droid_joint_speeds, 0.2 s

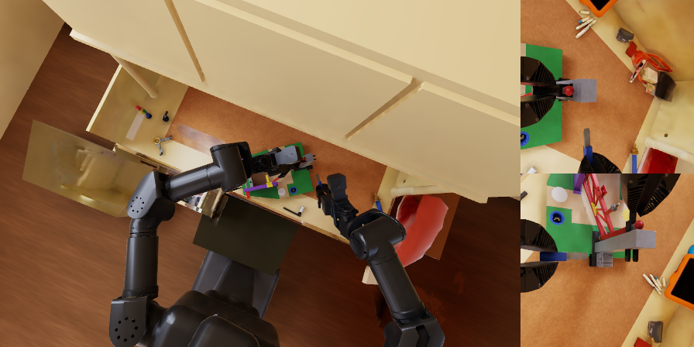R joints 68 -135 -74 -92 -116 57 -14, 552 -150 170, 38 28 -88, 59 -81 -1, 11. L joints -86 26 -69 -82 72 64 -6, 606 -19 188, 40 -54 -74, -82 -57 -3, 10. Camera 413 46 1126, 11 4 -99, 38 -93 0

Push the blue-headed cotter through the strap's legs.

[0.01, -0.09, -0.01, 0.09, -0.05, -0.04, -0.04, 1.00, 0.00, 0.00, 0.00, 0.00, 0.00, 0.00, 0.00, 1.00]
